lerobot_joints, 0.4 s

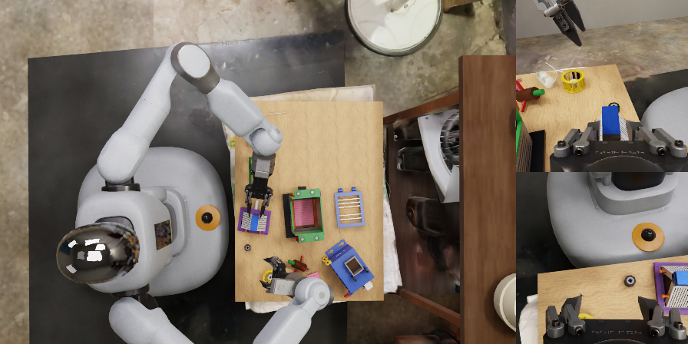R joints 52 52 -105 92 36 42 -77, 369 -181 165, -43 12 -90, 26 97 1, 70. L joints -18 -38 81 -98 -54 -7 48, 362 -4 109, -21 -82 -53, -96 27 -2, 33. Camera 343 132 1992, 2 1 -100, 99 -12 2
{"right_j1.pos": 52.1, "right_j2.pos": 52.4, "right_j3.pos": -104.8, "right_j4.pos": 91.5, "right_j5.pos": 35.8, "right_j6.pos": 41.8, "right_j7.pos": -76.8, "right_grip.pos": 69, "left_j1.pos": -17.9, "left_j2.pos": -37.6, "left_j3.pos": 81.1, "left_j4.pos": -98.4, "left_j5.pos": -53.9, "left_j6.pos": -7.0, "left_j7.pos": 47.8, "left_grip.pos": 33}

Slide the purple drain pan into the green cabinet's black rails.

{"right_j1.pos": 52.2, "right_j2.pos": 52.4, "right_j3.pos": -104.9, "right_j4.pos": 91.8, "right_j5.pos": 35.7, "right_j6.pos": 41.8, "right_j7.pos": -76.8, "right_grip.pos": 68, "left_j1.pos": -22.7, "left_j2.pos": -34.3, "left_j3.pos": 78.4, "left_j4.pos": -106.8, "left_j5.pos": -43.6, "left_j6.pos": -2.6, "left_j7.pos": 44.8, "left_grip.pos": 26}
